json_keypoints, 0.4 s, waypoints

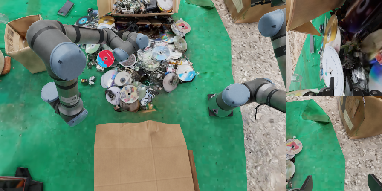R 370 -543 437, 48 -1 -88, -2 -100 0, 88. L 424 209 126, 53 65 -54, -27 -48 -84, 22. Camera -300 -13 1125, 30 1 -95, 2 -100 -1
{"right": {"points": [312.7, -541.4, 542.1, 371.3, -489.1, 436.7, 369.5, -596.7, 437.2]}, "left": {"points": [361.2, 130.9, 191.4, 418.7, 199.5, 108.7, 430.1, 219.4, 143.6]}}

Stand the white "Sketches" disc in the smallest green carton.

{"left": {"points": [375.1, 151.4, 175.8, 433.2, 219.6, 93.3, 444.3, 239.3, 127.6]}}
